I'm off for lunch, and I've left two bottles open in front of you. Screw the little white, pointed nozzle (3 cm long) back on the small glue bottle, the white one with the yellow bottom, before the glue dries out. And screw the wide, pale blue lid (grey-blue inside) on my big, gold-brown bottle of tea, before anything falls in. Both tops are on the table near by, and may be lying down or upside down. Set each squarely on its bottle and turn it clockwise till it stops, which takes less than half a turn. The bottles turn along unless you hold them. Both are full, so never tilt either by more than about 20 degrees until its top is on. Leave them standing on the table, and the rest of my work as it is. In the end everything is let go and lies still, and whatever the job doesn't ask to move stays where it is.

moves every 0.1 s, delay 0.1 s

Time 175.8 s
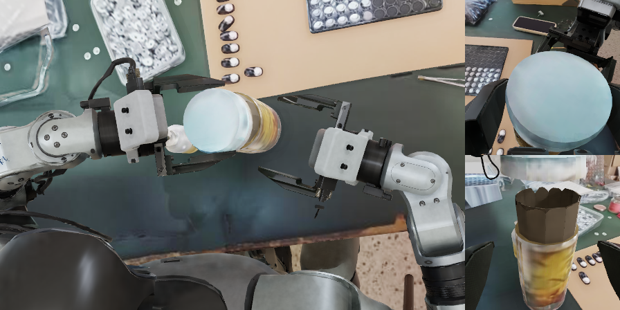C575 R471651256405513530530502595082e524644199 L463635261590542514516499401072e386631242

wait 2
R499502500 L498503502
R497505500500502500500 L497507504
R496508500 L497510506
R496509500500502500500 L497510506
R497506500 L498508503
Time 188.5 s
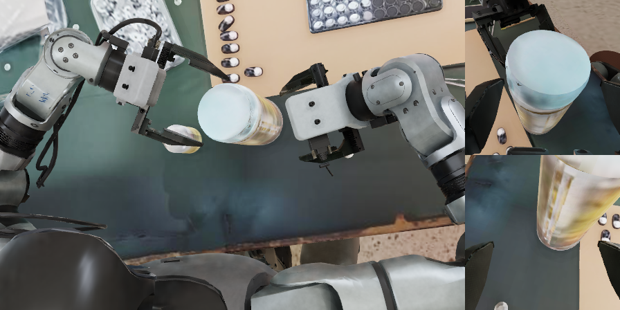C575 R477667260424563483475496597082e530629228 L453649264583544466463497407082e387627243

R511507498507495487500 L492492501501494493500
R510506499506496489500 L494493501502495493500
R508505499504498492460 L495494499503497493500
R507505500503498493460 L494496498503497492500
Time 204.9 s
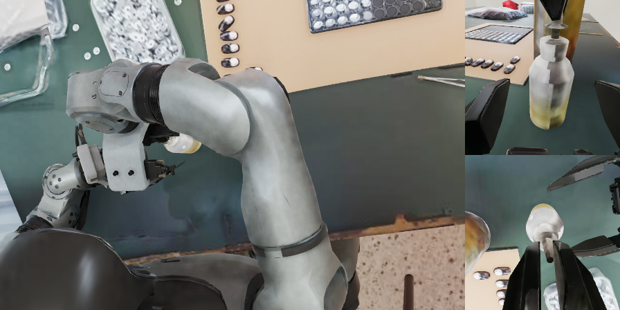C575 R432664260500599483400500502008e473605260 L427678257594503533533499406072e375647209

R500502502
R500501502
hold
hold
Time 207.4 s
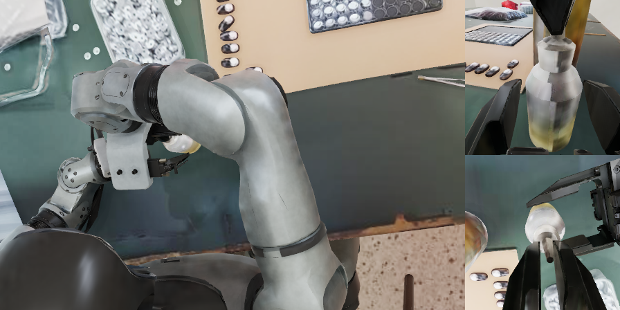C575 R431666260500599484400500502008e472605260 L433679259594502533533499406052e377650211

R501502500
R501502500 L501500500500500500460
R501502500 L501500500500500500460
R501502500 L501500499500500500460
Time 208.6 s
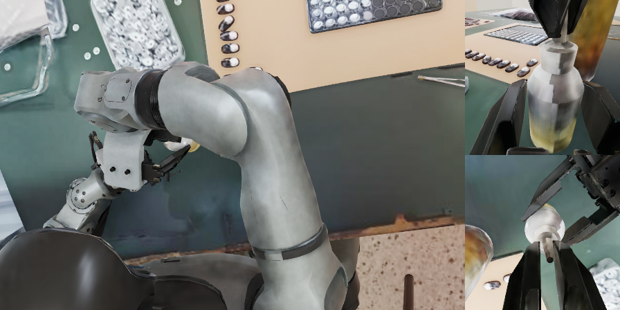C575 R432667260496599485403500524008e473603260 L432679261583502556556499417042e376649206

R501501498499520500493 L500500499500480501490
R501501498499520499493 L500500499500481500490
R501501499499520499493 L500500499500480500490
R501501499499520499493e503503502 L500500499500480500490
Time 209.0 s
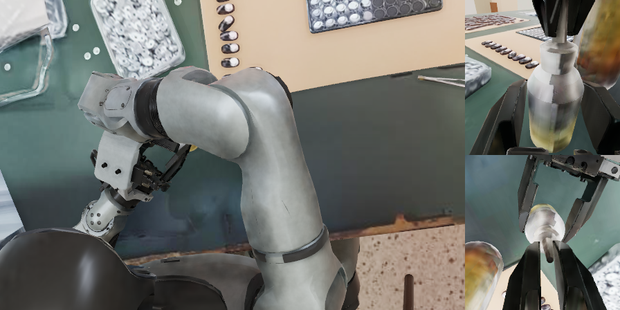C575 R431667260493599486411500546008e474602259 L432679262565503576576499435042e377650201

R501501498499520500493e503504502 L500499499500480500490
R501501498499521500493 L501499499500480500490e513513481
R501501497499521499493 L501500498500480501490e516514480
R501501498499521499493 L501499498500480501490
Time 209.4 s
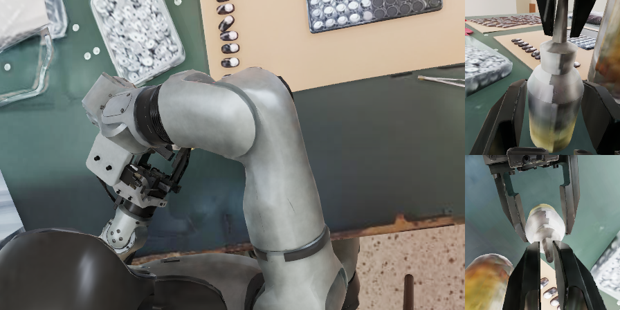C575 R431667259490599489425500566008e474602259 L431679263543503590590499457042e381654196

R501501498499520499492 L501499498500481501490
R501501498499520500492 L501499498500480500490
R501501497499513500492 L502499497500488500490
R501501497499506500492 L503499496500496500490
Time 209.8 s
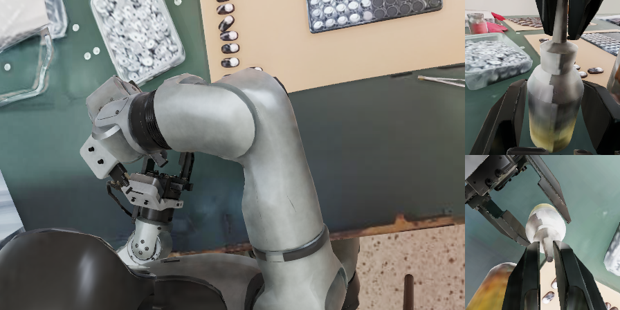C575 R431667259488599492442500582009e473602259 L430679263519503598598500481042e387658191

R501501497 L503500496
R501501497 L503499496
R500501497 L503499496
R501501497 L503499496
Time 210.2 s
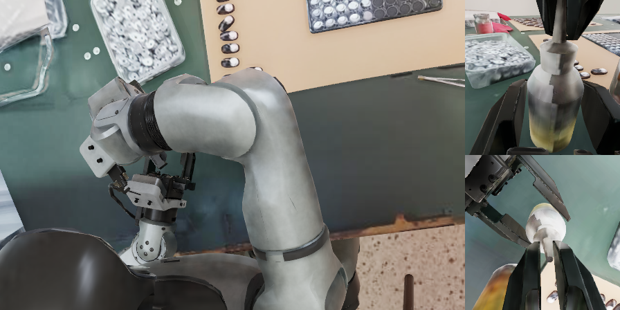C575 R431667259487599492445500584008e473602259 L430679263517503598598500483042e388659191

R501501497 L503500496
R500501497 L503500496
R500501498 L503499497
R501501498 L503499497
R501501498 L503500497
R501501498 L503500497
R501501498 L503499497
R501501498 L503499497
R501501498 L503499497
R501501498 L503499497
R500501498 L503499498
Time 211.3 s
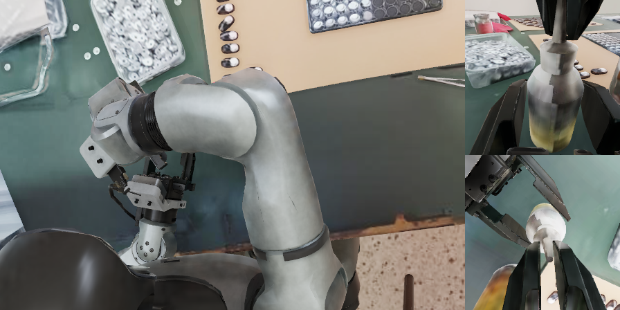C575 R431667258487599492445500584008e474602259 L430679263517503598598500483042e388659191

L503499498
L502499499
L502499499
L502499499
L502499499
L502499499
L502499499
L502499499
L502499499
L502500499
L502500499
R501500500499500499538
R501500500499500499538
R499499501500500500528
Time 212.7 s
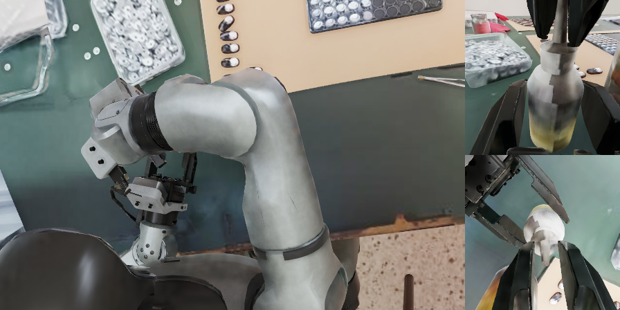C575 R432667258489599491445502584027e473603259 L431678262519503598598499481042e388659190

R498497501501500501509 L497501502
R498497501 L497501502
R498497502 L497501502
R498497502 L498501501
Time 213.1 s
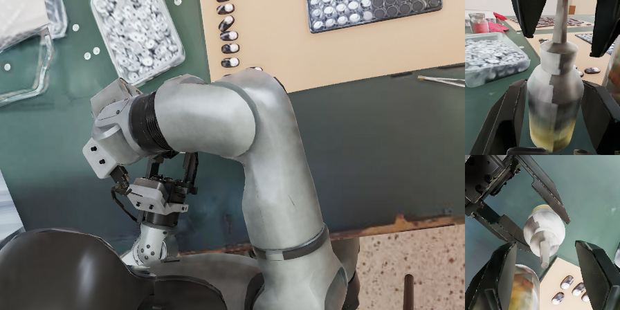C575 R432668258489599490446502584045e473603259 L431678262519503598598499481042e388659190

R498491502 L498501501
R498485502
R499480502
R498483501
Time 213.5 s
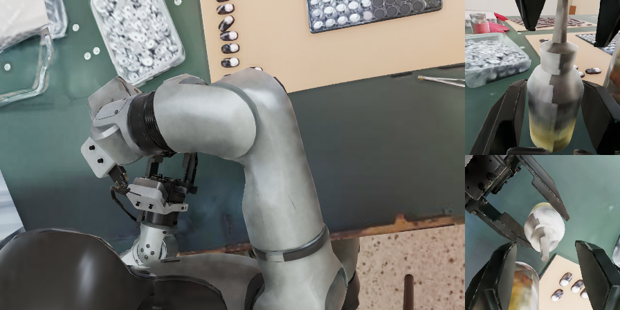C575 R432666258489599491446502584045e474602259 L431678262519503598598499481042e388659190

R498484498 L499501500499499501529
R498482497 L499501500499499501529
R498485497 L500500500500499500525
R497487495 L498500495500504500507
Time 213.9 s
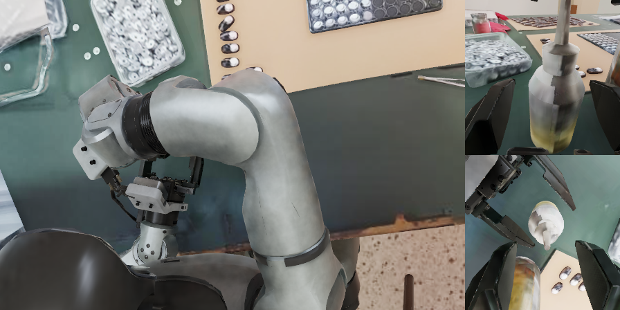C575 R432661257489599491446502584045e474599258 L431678262518503598598500482066e387659190

R497488493 L497500489500509500500
R496486491 L496500484500512500500
R497489494 L498500489500509499500
R496488494 L498499490500507499500
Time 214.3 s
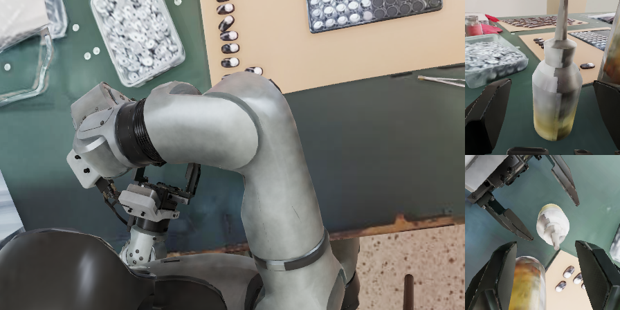C575 R432658255490599490445503584045e474597257 L430678259528502596596502472069e384655190

R496488492 L498498491499507499500
R496486491 L498498490499507499500
R496488491 L498498491499507499500
R496491494 L500498494499504499500
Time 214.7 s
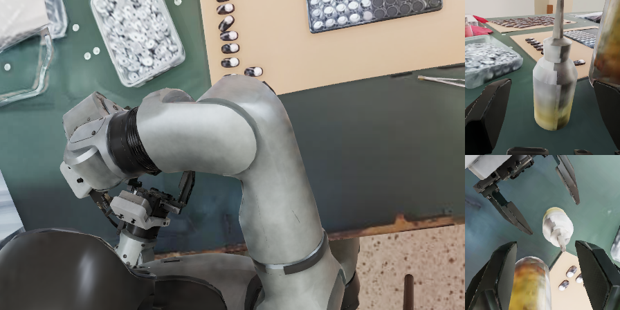C575 R432656252490599490446503584045e474595256 L429677256536502593593501464069e381652189

R497494498 L500497495
R497495500 L502495495
R497495500 L502495494
R497495501 L501495495
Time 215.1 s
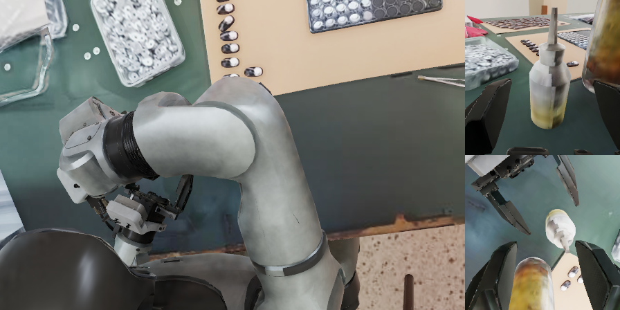C575 R432655251490599490446503584045e473594256 L429676254538502592592500462069e380650189

R497496501 L502495495
R498496501 L502496496
R498496501 L502496497
R498496501 L501496497
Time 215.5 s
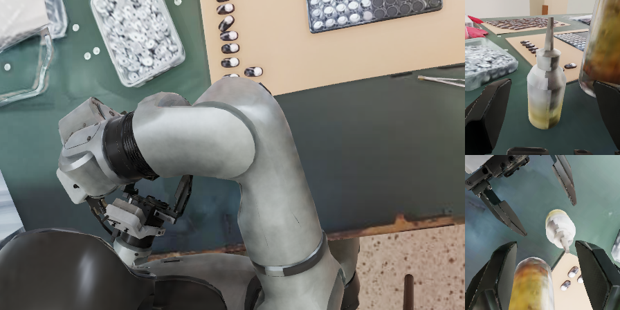C575 R432655251490599490446503584045e473594256 L429674253538503593593499462069e379649188

R497496501 L501496497
R497496501 L501496497
R497496501 L502496498
R497496501 L502497497
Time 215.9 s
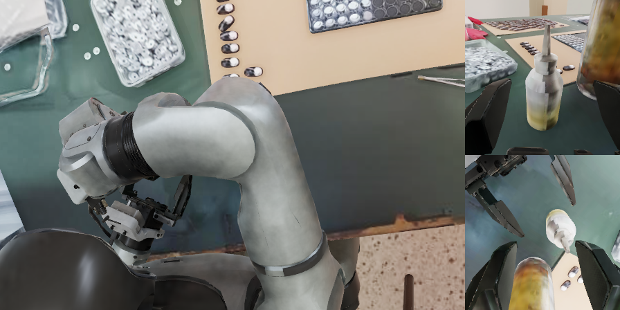C575 R432655251490599490446503584045e473594256 L430672252538503593593499462069e379648188

R497495501 L502497497
R498496501 L501497497
R498497501 L501496497
R498497501 L501496497
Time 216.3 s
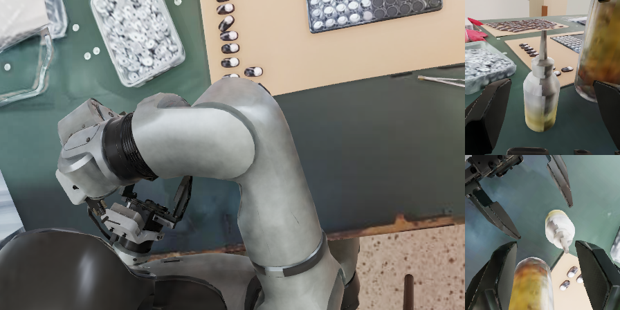C575 R431654251490599490445502584045e473594256 L430671252538503593593499462069e378647188

R498497501 L501496497
R498497501 L501496498
R498497501 L501498498
R498497501 L501499498
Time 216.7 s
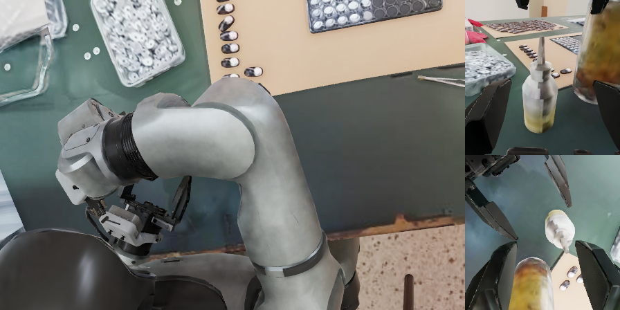C575 R431654251489599490445502584045e473594256 L430669251538503593593499462069e378646187

R499497501
R499498501
hold
hold
